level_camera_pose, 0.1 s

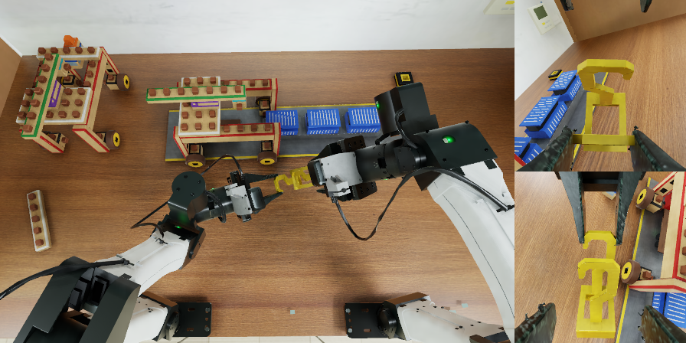R 111 550 205, -65 75 11, -25 -35 90, 53. L 27 617 206, 94 12 32, 26 35 -90, 36. Camera 785, -1 93 36, 100 1 0
R528638301435575511475465590053 L507654301594512532526535410036

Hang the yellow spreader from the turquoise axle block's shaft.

R527638302435575510474465590053 L507654302594511532526535410000
